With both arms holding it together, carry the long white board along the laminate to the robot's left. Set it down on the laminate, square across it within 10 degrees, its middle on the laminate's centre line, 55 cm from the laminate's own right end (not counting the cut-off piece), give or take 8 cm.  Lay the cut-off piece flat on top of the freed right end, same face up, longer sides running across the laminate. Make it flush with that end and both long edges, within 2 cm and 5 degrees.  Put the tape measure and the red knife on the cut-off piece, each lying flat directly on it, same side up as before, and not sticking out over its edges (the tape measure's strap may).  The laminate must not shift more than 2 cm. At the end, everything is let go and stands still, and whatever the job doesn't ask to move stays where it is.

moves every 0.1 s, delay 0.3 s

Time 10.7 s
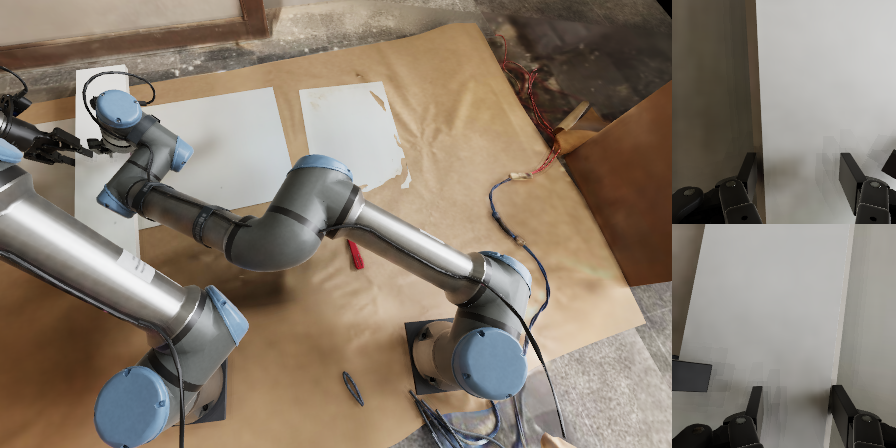C570 R350687372444581519580545540048 L327687366540591511588458524059

R496495496 L503500500
R496497496 L503502500
R496499496 L503504500
R496504496 L503510500
R497508497 L504514500
R497513497 L504519500
R497515497 L504521500
R498514497 L502520500
R500510497 L500516500
R503500498 L496505499
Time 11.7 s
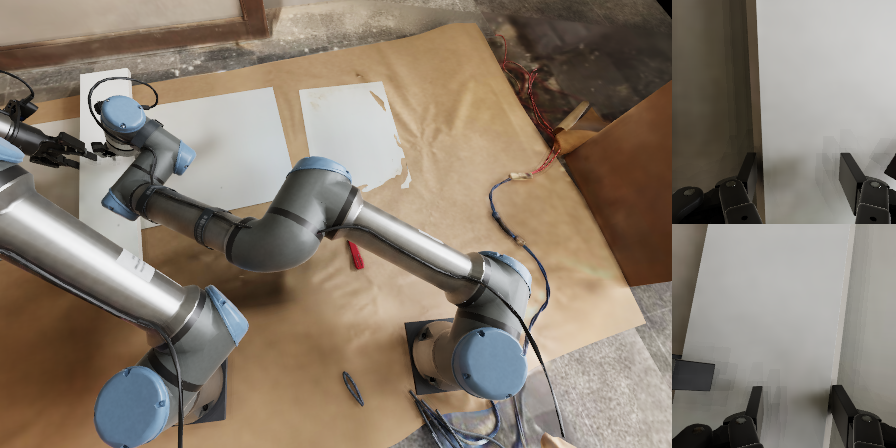C570 R350692372444581519580545540048 L327694366540591511588458524059

R507493500 L492496498
R510475502 L492479498
R513466504 L495469498
R528468507499501499540 L513470503500501501529
R544478510498502498540 L530479506500501503529
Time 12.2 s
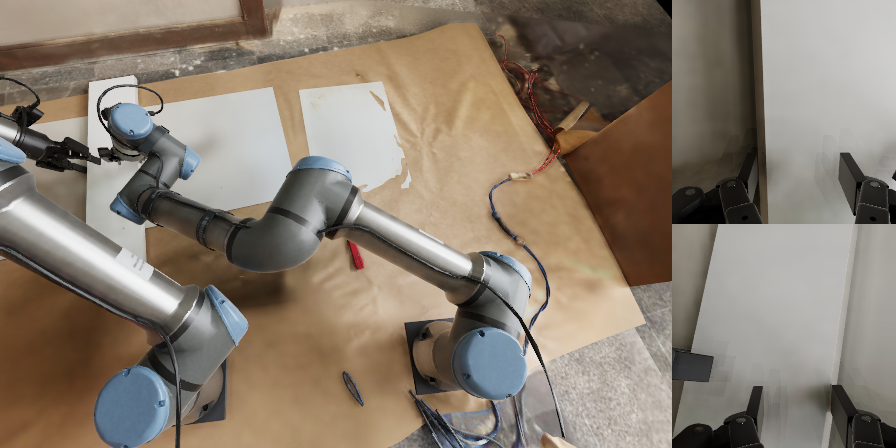C570 R353694371444581518579546541048 L326696366541591511587457524059

R562492514497502496538 L550493510499501504528
R568496515498502495524 L558498511499501504515
R572500516498501495510 L562502513499501504500
R573500516498502495500 L563501513499501504500
R573501516497501495500 L562501513499500504500
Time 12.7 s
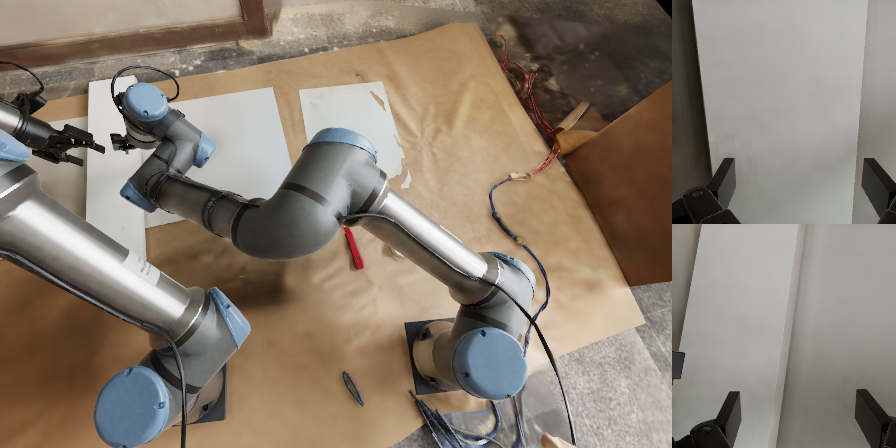C570 R373686375448584517582543538088 L340688369538592509589461523088

R573501516497502495500 L562501512499501504500
R574500516497502495500 L563501512500501504500
R573500516497502495500 L563501513500501504500
R573501516498501495500 L562502513499501504500
R573502516498501495500 L562502513499501504500
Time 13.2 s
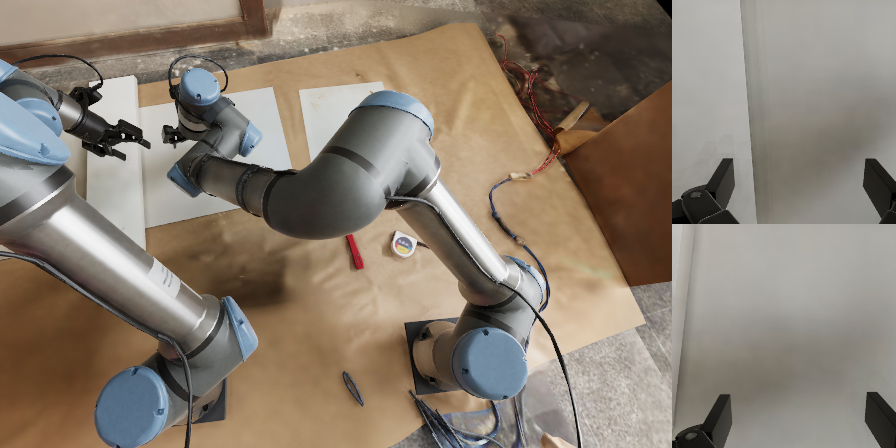C570 R406688382456589514586538533087 L369690375533594507592467522088

R573502516498502495500 L562502512499501504500
R573500516497502495500 L563501513500500504500
R573501515497502494500 L562502513499500504500
R574501515497502494500 L562502513499501504500
R574502516497502494500 L562502513499501504500
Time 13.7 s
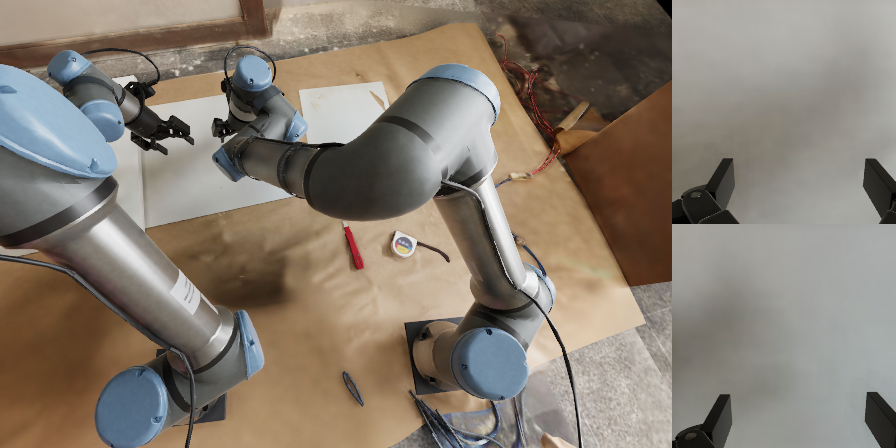C570 R439690388464592512590532530087 L398691381527596506594472521088

R574502516497502495500 L562503513499501504500
R573502516497501495500 L562503513499501504500
R573502515498501495500 L562503513499501504500
R574502515498501495500 L563504513499501504500
R574502515498502495500 L562503514500501504500
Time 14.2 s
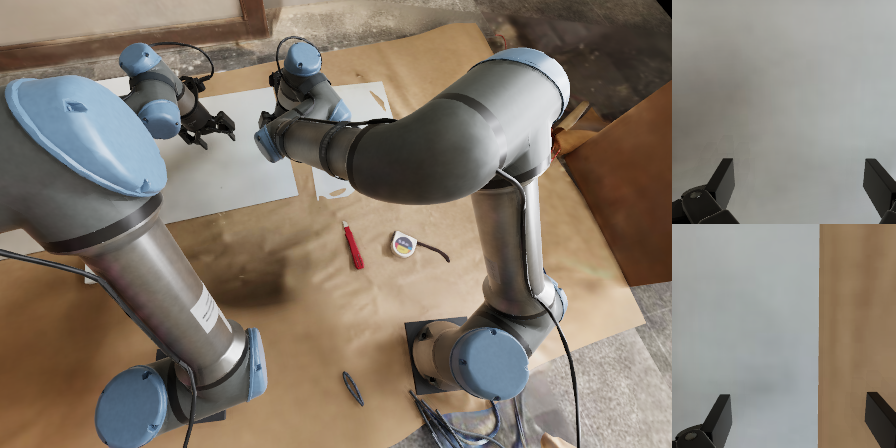C570 R472692395473596508594525525087 L427692387521598504596478520088

R574502516497502495500 L562503514500501504500
R573502515497502494500 L562503513499501504500
R574502515497502494500 L562504513499500504500
R574501516498502494500 L563504513499500504500
R574501516498502495500 L562504513499501504500
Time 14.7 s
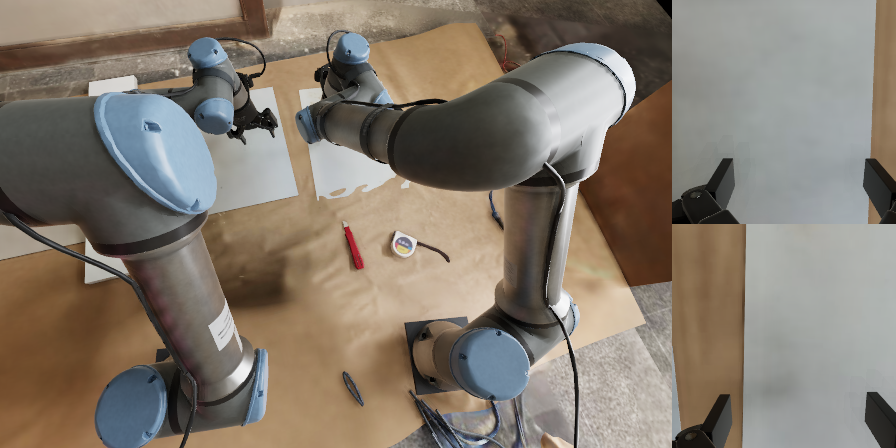C570 R506694402481598504596518522087 L455694393515599503597484519088

R573501516498502495500 L562503513499501504500
R566501514497501496500 L556503511499501503500
R560503513498501496500 L551503510499500503500
R545503509498501497500 L538503508
R536502507499501497500 L529502506499500502500
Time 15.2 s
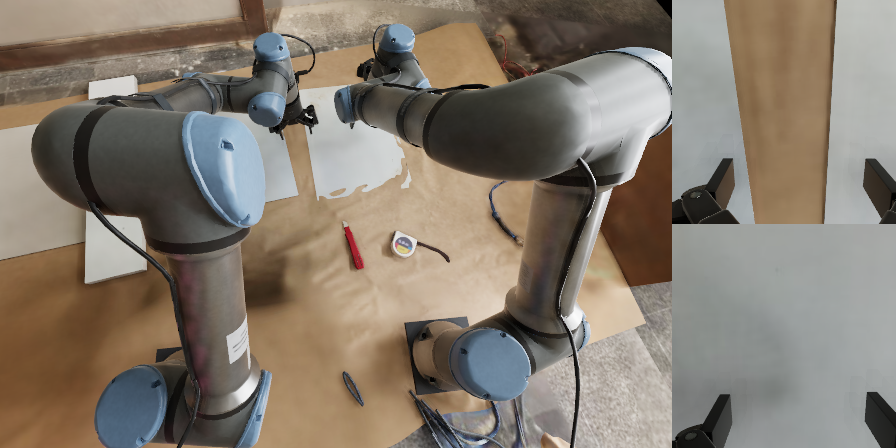C570 R538695408489599501598510519087 L484695399510600502598490518088

R518501504 L513501503
R509500502 L505500501
hold
hold
hold
